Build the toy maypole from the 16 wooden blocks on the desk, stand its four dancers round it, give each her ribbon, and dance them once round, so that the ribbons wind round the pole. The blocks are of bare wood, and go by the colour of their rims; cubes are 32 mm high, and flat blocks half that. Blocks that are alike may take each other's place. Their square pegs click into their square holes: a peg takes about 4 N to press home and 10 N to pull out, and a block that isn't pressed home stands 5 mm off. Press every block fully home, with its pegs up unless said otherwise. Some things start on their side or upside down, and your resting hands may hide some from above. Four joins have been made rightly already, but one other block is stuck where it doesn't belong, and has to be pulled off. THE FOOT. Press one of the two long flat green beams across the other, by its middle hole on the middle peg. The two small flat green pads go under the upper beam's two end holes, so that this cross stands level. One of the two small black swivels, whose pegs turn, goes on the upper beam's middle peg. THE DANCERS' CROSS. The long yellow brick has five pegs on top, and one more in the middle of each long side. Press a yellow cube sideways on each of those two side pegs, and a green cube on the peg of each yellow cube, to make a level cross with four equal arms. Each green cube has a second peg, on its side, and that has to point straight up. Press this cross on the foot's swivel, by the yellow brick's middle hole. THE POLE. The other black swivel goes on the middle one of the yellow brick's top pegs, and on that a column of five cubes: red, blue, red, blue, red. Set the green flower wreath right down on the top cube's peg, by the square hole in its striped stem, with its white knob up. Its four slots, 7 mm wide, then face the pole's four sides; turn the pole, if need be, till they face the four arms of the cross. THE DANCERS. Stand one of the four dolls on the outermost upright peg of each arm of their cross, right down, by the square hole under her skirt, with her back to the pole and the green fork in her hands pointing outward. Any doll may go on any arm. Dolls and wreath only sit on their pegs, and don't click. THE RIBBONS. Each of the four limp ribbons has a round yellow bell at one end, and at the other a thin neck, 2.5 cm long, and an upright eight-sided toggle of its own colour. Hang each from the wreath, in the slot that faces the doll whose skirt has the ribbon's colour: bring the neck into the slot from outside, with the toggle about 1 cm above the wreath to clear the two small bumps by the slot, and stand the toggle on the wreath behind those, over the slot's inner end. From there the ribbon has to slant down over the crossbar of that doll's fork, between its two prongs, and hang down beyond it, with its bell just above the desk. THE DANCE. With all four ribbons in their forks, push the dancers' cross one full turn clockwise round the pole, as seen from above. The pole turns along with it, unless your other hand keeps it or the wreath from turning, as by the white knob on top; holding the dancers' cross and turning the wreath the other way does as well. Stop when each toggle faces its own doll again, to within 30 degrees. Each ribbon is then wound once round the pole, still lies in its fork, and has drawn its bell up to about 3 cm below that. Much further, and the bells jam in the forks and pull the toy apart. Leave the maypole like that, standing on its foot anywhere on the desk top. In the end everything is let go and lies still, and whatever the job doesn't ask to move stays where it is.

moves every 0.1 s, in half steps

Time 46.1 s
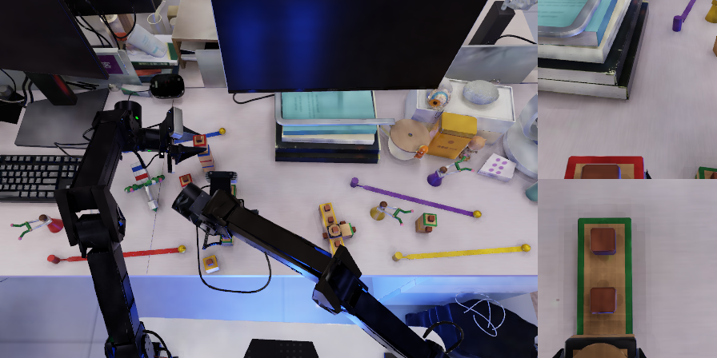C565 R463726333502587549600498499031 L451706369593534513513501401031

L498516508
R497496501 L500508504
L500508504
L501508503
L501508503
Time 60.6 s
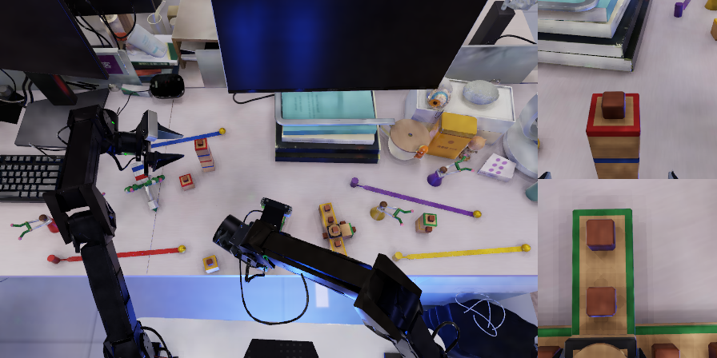C565 R492729316518587546594498466031 L436706368593534514515501401055

R505530484488500497490
R505530484489500498490
R503530483488498500490
R503530483488500500490
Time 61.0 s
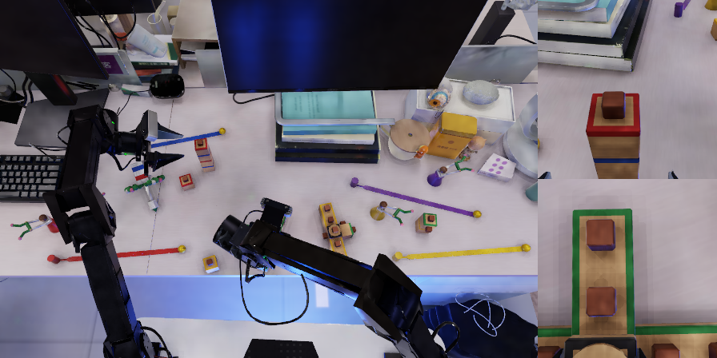C565 R492729316518587547594499466031 L436706368593534514515501401055

R503530483488500497490
R503530483488498497490
R503530483488498497490
R503530483487498499490
R503502488491500499490
R498474492496500500490
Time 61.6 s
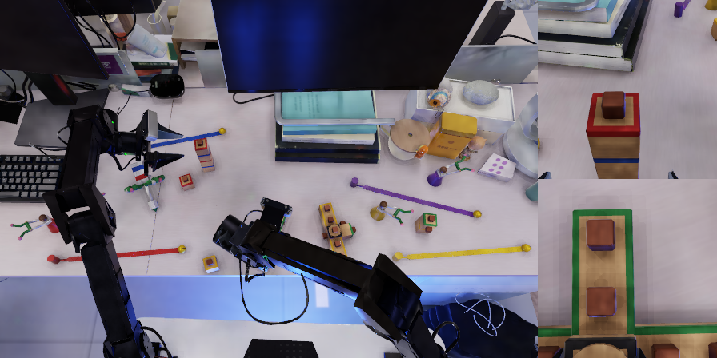C565 R492729316518587545594498466031 L436706368593534514515501401055

R512462535498480499490
R526454582504462500490
R532474612506452501490
R529502612506446501490
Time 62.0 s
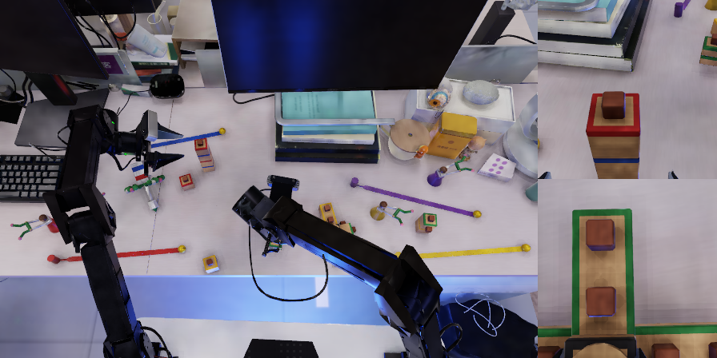C565 R498725331509587548599498486031 L436706368593534514515501401055

R509522563503460499490
R494522526503478502490
R484514504502490504490
R490512501
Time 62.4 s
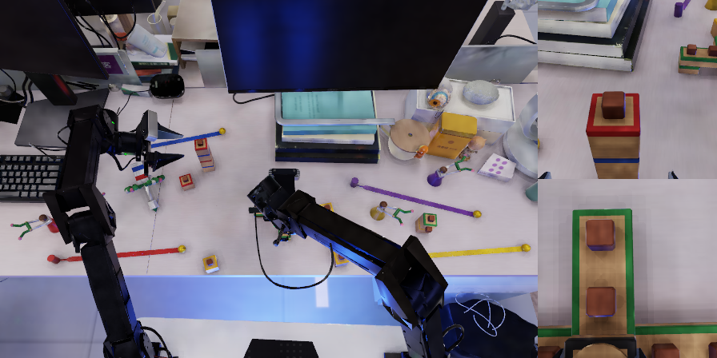C565 R499729336503587549600498499031 L436706368593534514515501401055

R492502502
R495502501
R496502500
R496502500
R496502500
R496502500
